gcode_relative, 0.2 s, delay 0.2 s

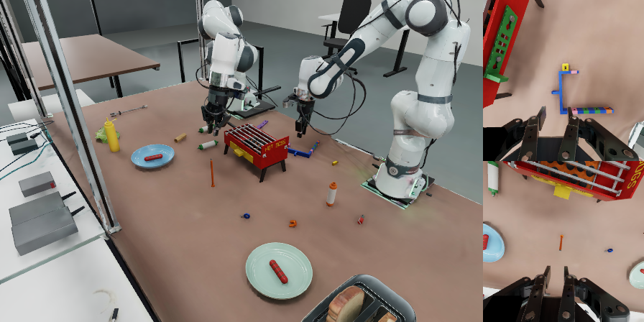R 552 26 255, 27 4 -96, -21 98 -2, 24. L 99 94 122, 2 0 -100, -94 -35 -2, 38. Camera 1126 908 806, -53 -65 -55, -78 63 0

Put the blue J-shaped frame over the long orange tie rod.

T1 G91 G1 X0.3 Y-0.3 Z0.0 A-0.1 B0.0 C0.0 S23.8
T2 G91 G1 X-0.5 Y0.9 Z-3.8 A-0.1 B0.0 C0.1 S37.7
